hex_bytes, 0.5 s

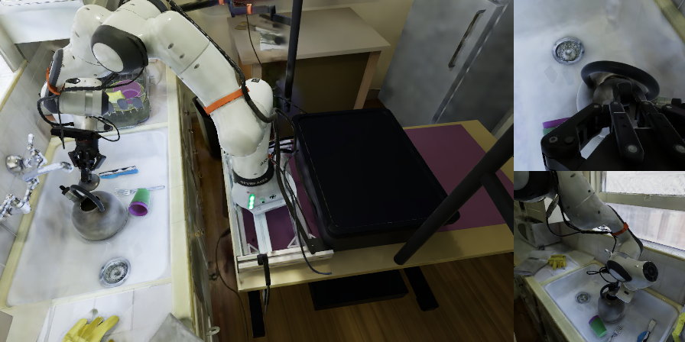R -623 821 682, -12 76 -64, -99 -2 16, 17. Camera 1058, 0 76 65, 100 0 0

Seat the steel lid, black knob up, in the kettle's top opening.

7FF7FB82B7E57FE802FEE
